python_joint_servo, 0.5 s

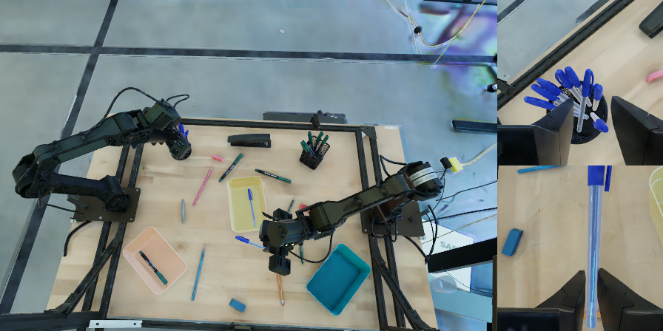R joints 22 96 64 -25 1 29, -145 -65 121, -17 52 -84, 97 -8 -25, 7. L joints 37 65 55 -47 -16 -7, 206 257 189, 53 -23 -82, -61 -77 -18, 27. Camera -298 -6 1039, 42 1 -91, 5 -100 1
right.servo_j([0.378, 1.674, 1.125, -0.432, 0.023, 0.500])
right.gripper.move(0.007)
left.servo_j([0.651, 1.141, 0.952, -0.827, -0.283, -0.121])
left.gripper.move(0.027)

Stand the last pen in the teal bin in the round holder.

right.servo_j([0.096, 1.614, 0.982, 0.007, 0.008, 0.106])
right.gripper.move(0.000)
left.gripper.move(0.026)
